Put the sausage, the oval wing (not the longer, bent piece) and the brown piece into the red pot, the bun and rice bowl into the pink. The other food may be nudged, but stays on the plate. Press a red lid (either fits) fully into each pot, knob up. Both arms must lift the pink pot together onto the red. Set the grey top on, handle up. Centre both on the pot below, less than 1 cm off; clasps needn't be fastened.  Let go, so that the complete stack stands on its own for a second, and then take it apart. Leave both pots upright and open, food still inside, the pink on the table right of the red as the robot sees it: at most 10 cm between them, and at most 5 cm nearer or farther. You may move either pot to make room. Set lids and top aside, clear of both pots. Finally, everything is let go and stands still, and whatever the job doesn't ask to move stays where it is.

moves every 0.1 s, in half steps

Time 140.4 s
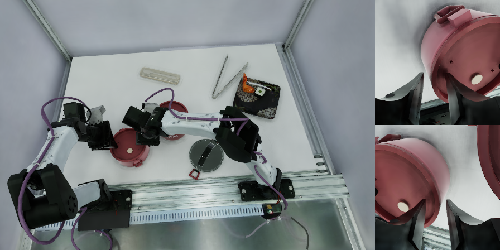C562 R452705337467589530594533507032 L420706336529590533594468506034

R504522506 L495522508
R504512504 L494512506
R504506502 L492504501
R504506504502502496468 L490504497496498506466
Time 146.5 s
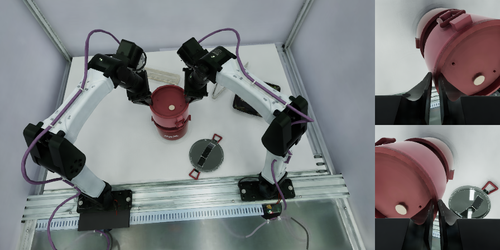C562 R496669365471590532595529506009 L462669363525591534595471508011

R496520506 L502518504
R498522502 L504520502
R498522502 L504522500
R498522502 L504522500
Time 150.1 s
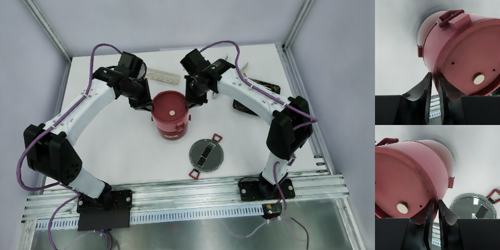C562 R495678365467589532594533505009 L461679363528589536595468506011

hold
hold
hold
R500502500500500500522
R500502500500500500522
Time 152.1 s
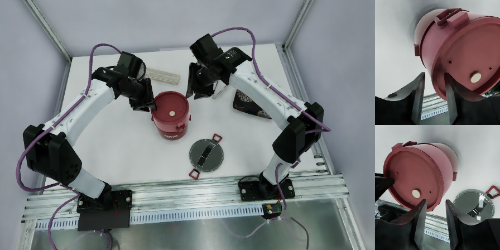C562 R501663365461584537592539506030 L462677363531588536594465505030

R680518478514494467500 L490448505500496506500
R682524480516492463500 L490444501498496506500
R678538481515492459500 L486474495493496508500
R673546483511494457500 L487504489489496509500
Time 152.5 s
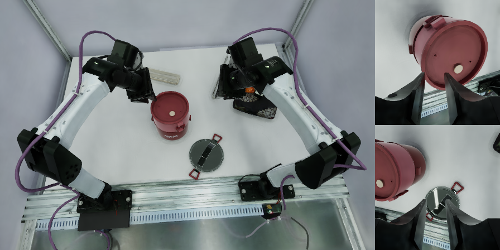C562 R528661362468582548594532509030 L463666365533586540593463503030

R673552485509498456500 L491496485487498511525
R671552487507502456500 L499468486489500511525
R671554487505506454500 L540458465495514518517
R667554489505510454500 L576470439496526524500
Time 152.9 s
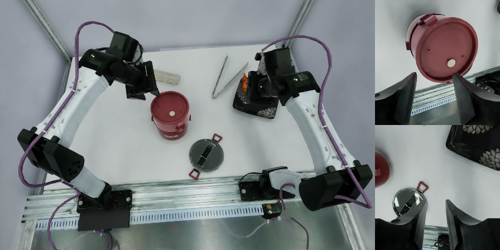C562 R550664360480581555598521505030 L465660365533586540593463501055

R649558492501512460500 L606514411496538534500
R631562494496514464500 L606546411497538540500
R584550499492508471500 L595572422503532542500
R550542501489502477500 L590578434509528541500
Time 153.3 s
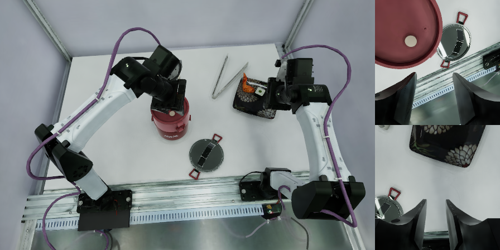C562 R569669359495580560599509495030 L488661346534590529592474472055

R528530502489498481500 L590582444516524537500
R520530499489498483500 L593588450520522533500
R520532495487500485500 L593600458522518529500
R520534495487500485500 L593608462524516528500
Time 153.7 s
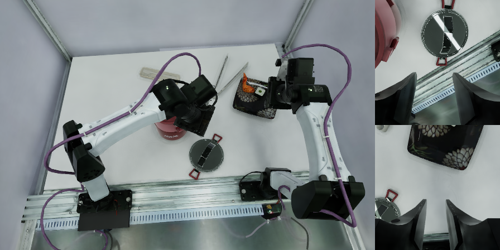C562 R570668360496579561600508497030 L505673333529592527587487452055

R520534493487500487500 L578626473523510522500
R520534493485500487500 L565636484521506517500
R518532493485500487500 L536636502517498511500
R516530493487500487500 L519624519518492507500
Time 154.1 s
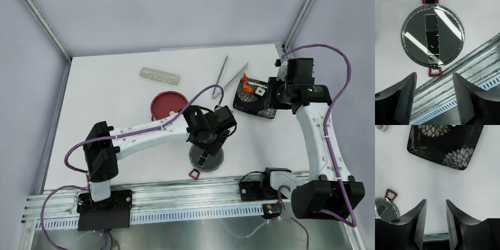C562 R570669360496579561600507497030 L514692326524593527582495443055

R516532493487500487500 L508582527516490503500
R518532493487502487500 L508544527516490501500
R518532493487502487500 L508518525514490501500
R518530493487502487500 L501516520514490503500
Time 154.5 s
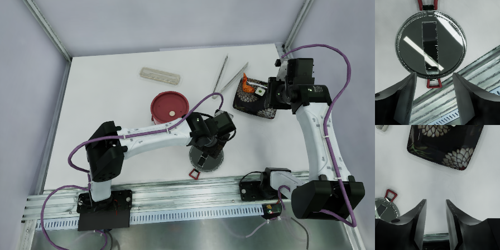C562 R570669360496579561600507497030 L516698328526592529582495443055

R518530493487502487500 L493518518512490507500
R518530493487502487500 L489518515511490509500
R518530493487502487500 L487520513509490509500
R518530493487502487500 L485520513509490511500
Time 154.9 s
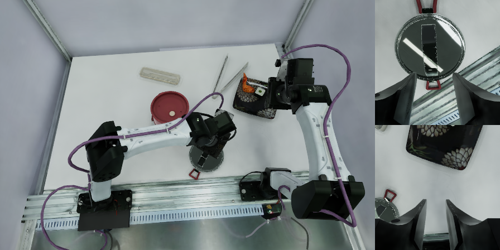C562 R570669360497579561600506497030 L517697328527591530582494444055

R516530493487500489500 L485520513509490511500
R512524495489500491500 L485520513509490511500
R506518496490500495500 L485520513509490511500
R504512496492500497500 L485520513509490511500
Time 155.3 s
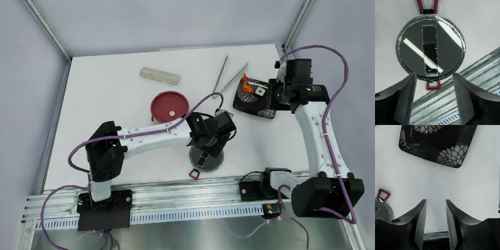C562 R572671360500581559600503496030 L517697329526591531583495444055

R502512496492500497500 L485520511507492510500
R500512496494500498500 L488518507505494508500
R500510496494500498500 L490512503504496506500
R500510496494498500500 L494506504
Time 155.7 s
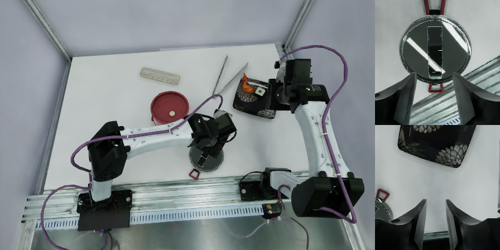C562 R572671360501581558600502496030 L515699330523591534585498447055

R500510496494500500500 L496504502
R500510496494500500500 L496504502
R500510496494500500500 L496504502
R500510496494500500500 L496504502
R500510496494500500500 L496504502
R500510496494500500500 L496504500
